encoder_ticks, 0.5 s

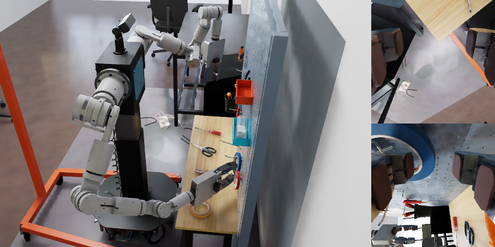R joints -108 51 -118 96 -10 29 -56, 599 -248 139, 69 72 -7, -11 1 -99, 68. L joints -150 -74 113 -106 -70 149 -23, 437 440 285, -8 -1 -100, -66 -75 6, 102. Camera 490 -1623 1359, -8 82 -56, 99 10 0
820,2626,700,3143,1937,2381,1410,68,346,1211,3332,837,1252,3748,1785,102

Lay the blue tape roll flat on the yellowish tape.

822,2621,700,3154,1939,2372,1417,20,346,1211,3332,837,1252,3748,1785,102
